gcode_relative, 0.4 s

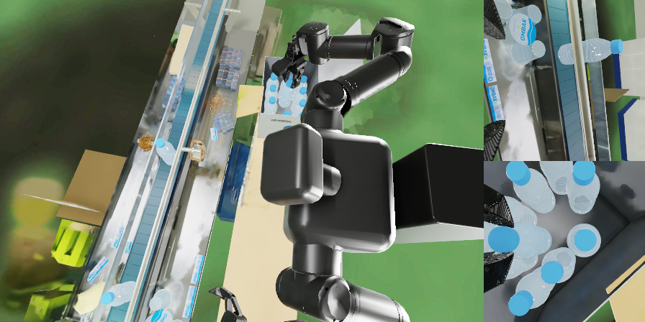R 42 -612 225, 0 0 -100, 74 -67 0, 33. L 272 340 337, 79 -20 -58, -25 -97 -1, 95. Camera 161 167 1242, 5 -33 -94, -99 -14 0

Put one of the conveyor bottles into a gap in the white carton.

T1 G91 G1 X-0.2 Y0.4 Z-33.6 A0.0 B0.0 C0.0 S0.0
